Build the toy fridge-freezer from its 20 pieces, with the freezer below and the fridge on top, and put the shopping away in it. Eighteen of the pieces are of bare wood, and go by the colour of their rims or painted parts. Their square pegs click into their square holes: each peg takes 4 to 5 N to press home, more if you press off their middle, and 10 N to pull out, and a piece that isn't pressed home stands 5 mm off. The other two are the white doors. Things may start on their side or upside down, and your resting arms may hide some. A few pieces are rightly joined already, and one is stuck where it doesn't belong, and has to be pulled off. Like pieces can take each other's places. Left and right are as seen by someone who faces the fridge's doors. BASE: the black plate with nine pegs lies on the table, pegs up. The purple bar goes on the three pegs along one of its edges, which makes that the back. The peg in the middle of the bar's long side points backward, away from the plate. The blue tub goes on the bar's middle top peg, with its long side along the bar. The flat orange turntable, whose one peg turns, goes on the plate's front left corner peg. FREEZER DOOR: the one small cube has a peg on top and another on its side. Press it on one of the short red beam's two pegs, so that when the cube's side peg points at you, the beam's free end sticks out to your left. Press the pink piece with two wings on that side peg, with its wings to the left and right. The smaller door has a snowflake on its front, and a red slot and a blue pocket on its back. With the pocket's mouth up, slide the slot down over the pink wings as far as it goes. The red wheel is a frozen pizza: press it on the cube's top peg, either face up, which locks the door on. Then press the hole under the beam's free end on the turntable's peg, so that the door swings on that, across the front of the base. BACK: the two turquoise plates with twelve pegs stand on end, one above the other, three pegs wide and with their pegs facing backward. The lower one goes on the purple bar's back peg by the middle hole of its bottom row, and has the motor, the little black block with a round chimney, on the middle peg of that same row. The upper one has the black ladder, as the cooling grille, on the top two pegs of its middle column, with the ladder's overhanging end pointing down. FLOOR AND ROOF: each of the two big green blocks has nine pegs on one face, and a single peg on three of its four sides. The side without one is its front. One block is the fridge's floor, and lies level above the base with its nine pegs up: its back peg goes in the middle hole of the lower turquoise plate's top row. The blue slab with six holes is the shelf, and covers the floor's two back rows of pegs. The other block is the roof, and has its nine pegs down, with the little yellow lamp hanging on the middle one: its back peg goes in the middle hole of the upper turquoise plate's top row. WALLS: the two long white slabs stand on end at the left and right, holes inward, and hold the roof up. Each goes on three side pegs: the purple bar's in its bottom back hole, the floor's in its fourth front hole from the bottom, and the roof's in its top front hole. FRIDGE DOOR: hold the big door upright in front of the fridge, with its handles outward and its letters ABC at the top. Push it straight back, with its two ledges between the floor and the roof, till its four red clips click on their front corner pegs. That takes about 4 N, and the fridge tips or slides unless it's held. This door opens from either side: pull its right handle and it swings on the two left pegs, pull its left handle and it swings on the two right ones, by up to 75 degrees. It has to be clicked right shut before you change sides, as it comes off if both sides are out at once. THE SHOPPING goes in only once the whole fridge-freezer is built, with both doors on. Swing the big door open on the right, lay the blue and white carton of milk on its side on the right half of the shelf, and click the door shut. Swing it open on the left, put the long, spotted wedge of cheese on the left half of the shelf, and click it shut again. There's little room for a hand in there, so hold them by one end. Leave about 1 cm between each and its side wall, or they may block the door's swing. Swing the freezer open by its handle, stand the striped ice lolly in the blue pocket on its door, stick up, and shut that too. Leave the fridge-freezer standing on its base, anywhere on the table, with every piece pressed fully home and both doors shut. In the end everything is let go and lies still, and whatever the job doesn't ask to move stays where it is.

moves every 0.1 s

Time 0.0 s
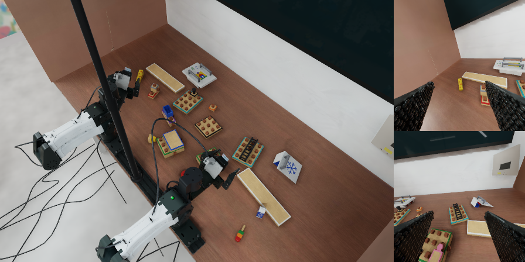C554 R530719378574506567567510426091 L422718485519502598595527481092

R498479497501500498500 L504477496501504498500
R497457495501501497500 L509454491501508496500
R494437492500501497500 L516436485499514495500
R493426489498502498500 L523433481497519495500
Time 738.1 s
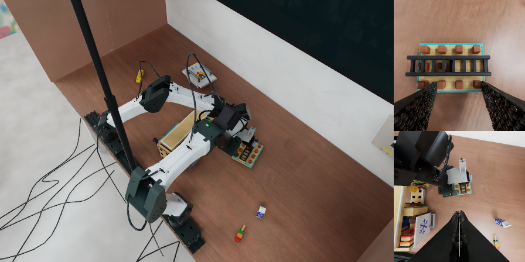C554 R533713391537583541577497436000 L547761415542586472446499416077

R483508534498477502500 L497455514496496500490
R481508535498476502500 L495451526494492500490
R482508532499478502500 L496448537491488499490
R483506528500480501500 L498446540491486497490
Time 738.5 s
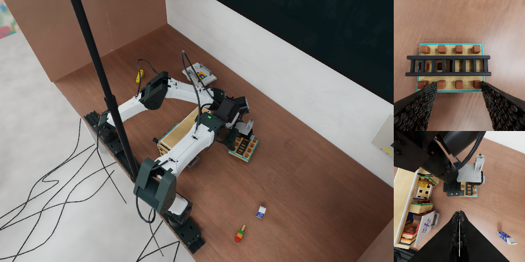C554 R528716402526585545590496456000 L543757423536589472453491412078

R482506529499479502500 L497444540489485497490
R481507532498477502500 L495442536488485498490
R484506526499481502500 L497446525489488496490
R482507527499479502500 L497447526489486496490
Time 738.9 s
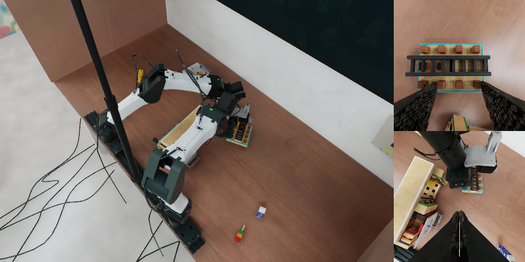C554 R525719411517587547597495474000 L540752435536589471469482407078

R481507531499477502500 L492449528487485498490
R484505525500481502500 L494453520490488498490
R482507526499480502500 L495453524489487497490
R481506529499478502500 L493451526488485498490
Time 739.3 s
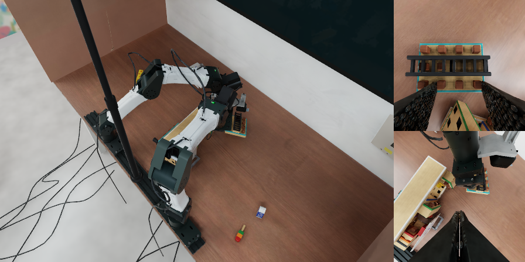C554 R521721420508588547600495493000 L536748443535588468485471405078

R477509536498474503500 L489450528486482499490
R476513535497472503500 L489449533486480499490
R475513534497472503500 L487450531486480499490
R474511534497472503500 L487451528486480499490
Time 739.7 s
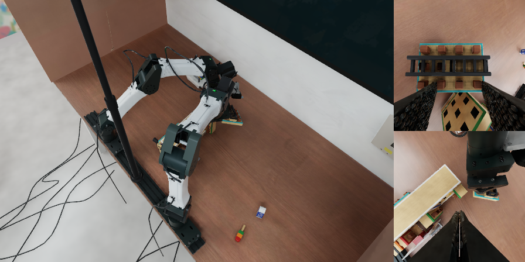C554 R517724431497589545599495515000 L531745453535587464505460408078

R474511533497471504500 L486453524486481500490
R475511534497471504500 L486454523485480500490
R480508522499479503500 L486456522485480500490
R485505510500487503500 L485457520486480500490
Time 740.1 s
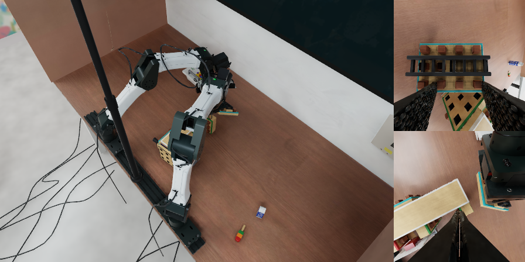C554 R512727442486591539592497540000 L525742462535585460528450418078

R489501500500493503500 L491459513490486498490
R492500499500496504500 L491462509490488498490
R491502498499497504500 L490465506490489499490
R492502498499497504500 L489466508491488499490
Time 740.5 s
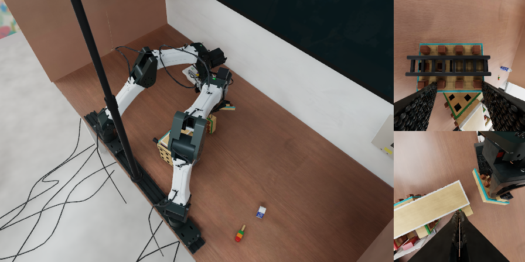C554 R511727443485591539590496544000 L521739466536583457544444430078

R492502498499498504500 L492467507493490497490
R492502498499498504500 L492467505494492497490
R492503498499498504500 L491469502494493497490
R492503498499498504500 L491471502493493498490
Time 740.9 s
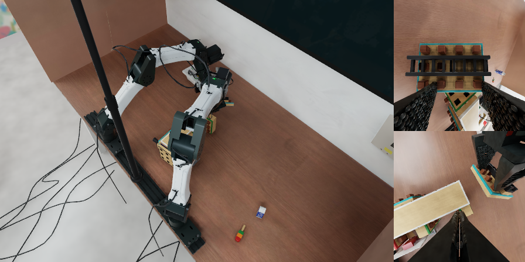C554 R511727443485591539590496544000 L519737469538581456551442437078

R492503498499498504500 L490473503493492498490
R492503498499498504500 L489473503493492499490
R492503498499498504500 L490473502494493498490
R493503498499498504500 L493473500496495497490
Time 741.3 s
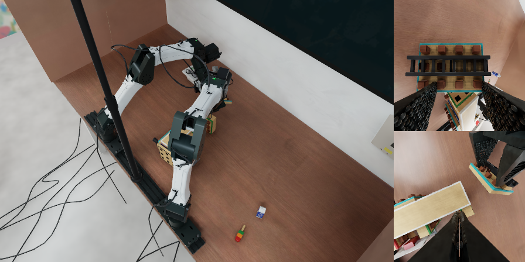C554 R510727443483590539589497545000 L517737471539580455557441443078

R494503498499499503500 L495473498497497496490
R496503499 L496474497498498496490
R497503499 L496474497498499496490
R498503498 L496475498498499496490
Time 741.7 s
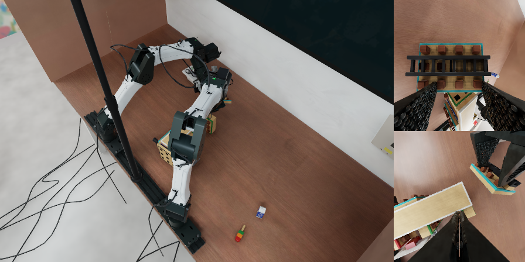C554 R509727443482590539589498545000 L517737471539580455558441445078

R498503498 L496475498498500495490
R498503498 L497474498499500495490
R498503499 L497474498499499495490
R498503498 L497475499499499495490
R498503499 L497475498499499495490
R498503499 L497475499499500495490
R498503499 L497475499499500495490
R499503499 L498475499499500495490
R499503499 L498474499499500495490
R499503499 L498475499499500495490
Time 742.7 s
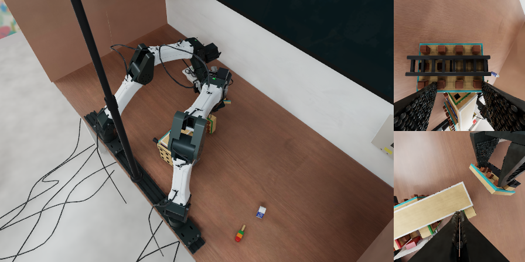C554 R509727443481590539589499545000 L516737471538580454559441445078

R499503499 L499474500500500494490
R499502499 L499474500500500494490
R499502499 L499474500500500494490
R499502499 L499474500500500494490
R499502499 L499474500500500494490
R499502499 L499474499500500494490
R499502499 L499474499500500494490
R499502499 L499477499500500495490
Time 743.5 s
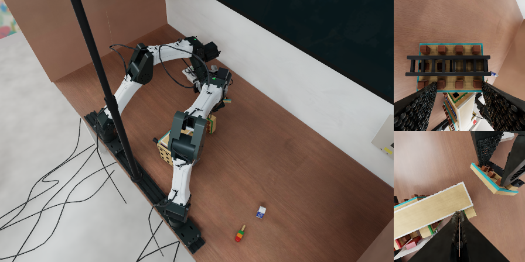C554 R509727443481590539589499545000 L516735471539580454558440445078

R500502499 L499481500499500496490
R500502499 L499483500499500496490
R500502499 L492482504495494499490
R500502499 L486482509491488501490
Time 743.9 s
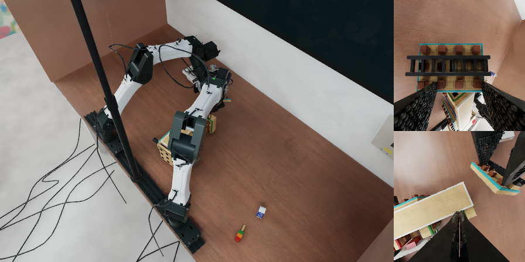C554 R509727443481590539589499545000 L515734471540579454560439448078

R500502499 L480482511487483504490
R500502499 L478483510485481506490
R500502499 L479484506484480506490
R500502499 L479485502483481506490
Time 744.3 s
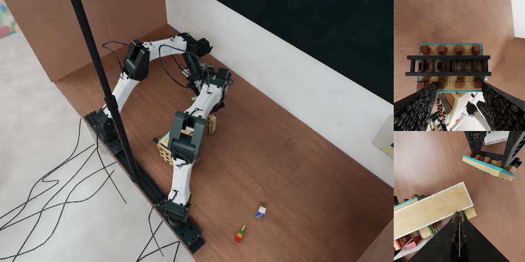C554 R509727443481590539589499545000 L509734476543576452573439469078

R500502499 L479485500483480506490
L481485501483480506490
L481486499483480506490
L481488498483480506490
